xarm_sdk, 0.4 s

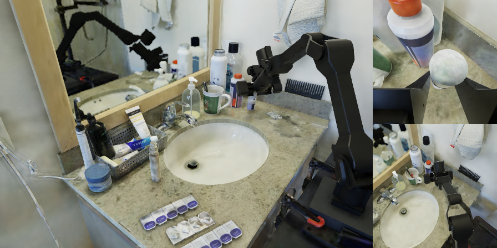R 439 -381 84, 51 -45 -73, -65 -76 1, 31. Camera 37 577 524, 54 -67 -51, -78 -62 -1
arm.set_servo_cartesian([439.4, -381.3, 83.9, 179.6, -43.0, -40.5])
arm.set_gripper_position(305)

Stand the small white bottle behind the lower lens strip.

arm.set_servo_cartesian([395.2, -342.4, 137.7, 179.4, -43.3, -40.3])
arm.set_gripper_position(218)
